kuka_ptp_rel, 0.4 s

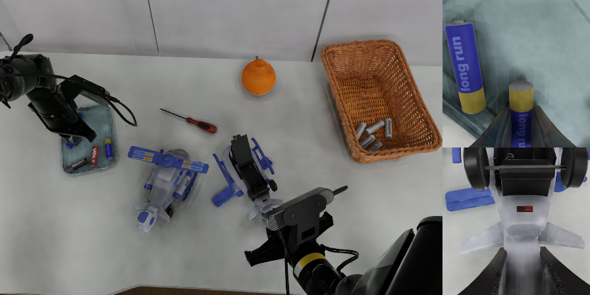R joints 57 115 -18 28 -58 2, 258 -76 65, 71 40 -58, 50 -87 1, 16. L joints 7 132 -89 -1 51 34, 425 360 16, -2 0 -100, -42 -91 1, 13. Camera 16 0 761, 48 4 -88, 7 -100 0

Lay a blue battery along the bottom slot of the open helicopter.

R: PTP_REL {A1 -0.22, A2 1.40, A3 -0.15, A4 -0.53, A5 -1.08, A6 0.67}
R: GRIP(0.3)
L: GRIP(7.5)
